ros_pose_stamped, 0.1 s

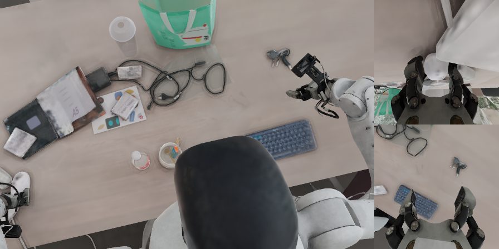R 409 -408 208, 55 32 -77, 50 -87 0, 101. L 299 625 16, 25 -7 -97, 27 96 0, 56. Camera 101 50 1332, 23 -6 -97, -25 -97 0
right_pose: {position: {x: 0.4093, y: -0.4080, z: 0.2079}, orientation: {x: -0.909, y: -0.244, z: -0.327, w: 0.087}}
right_gripper: {position: 0.1008}
left_pose: {position: {x: 0.2994, y: 0.6250, z: 0.0158}, orientation: {x: 0.134, y: 0.983, z: -0.018, w: 0.128}}
left_gripper: {position: 0.0557}

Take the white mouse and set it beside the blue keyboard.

right_pose: {position: {x: 0.4094, y: -0.4080, z: 0.2080}, orientation: {x: -0.909, y: -0.243, z: -0.328, w: 0.087}}
right_gripper: {position: 0.1004}
left_pose: {position: {x: 0.2993, y: 0.6261, z: 0.0159}, orientation: {x: 0.135, y: 0.983, z: -0.017, w: 0.127}}
left_gripper: {position: 0.0401}
